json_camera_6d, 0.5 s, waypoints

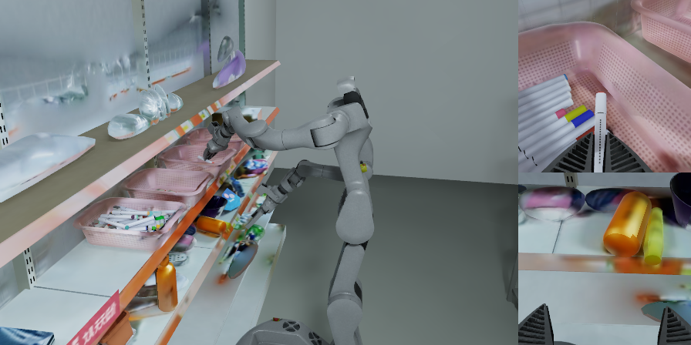R -43 247 2334, -64 67 38, 19 -34 92, 119. L -267 -74 2349, -45 47 76, 78 -21 59, 11. Base. Camera 803, 0 -94 -34
{"right": {"position": [-0.043, 0.247, 2.334], "rotation": [-0.746, -0.661, -0.083, 0.195, -0.335, 0.922], "gripper": 0.119}, "left": {"position": [-0.267, -0.074, 2.349], "rotation": [-0.437, -0.857, 0.274, 0.779, -0.209, 0.591], "gripper": 0.011}, "base": [0.000, 0.000, 0.000]}

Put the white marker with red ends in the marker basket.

{"right": {"position": [-0.043, 0.247, 2.334], "rotation": [-0.746, -0.661, -0.080, 0.196, -0.333, 0.922], "gripper": 0.119}, "left": {"position": [-0.270, -0.059, 2.364], "rotation": [-0.441, -0.855, 0.273, 0.775, -0.209, 0.597], "gripper": 0.025}, "base": [0.000, 0.000, 0.000]}
